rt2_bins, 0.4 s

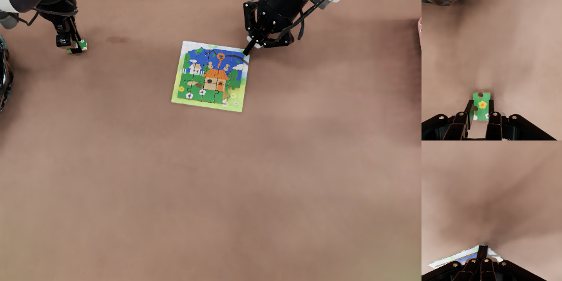R 501 -104 18, -35 44 -83, -69 -72 -10, 0. L 502 267 22, -8 -2 -100, 98 18 -8, 23. Camera -4 -24 866, 33 0 -94, 3 -100 1

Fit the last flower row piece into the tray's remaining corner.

0 128 128 128 128 128 128 254 120 103 136 128 129 91 217
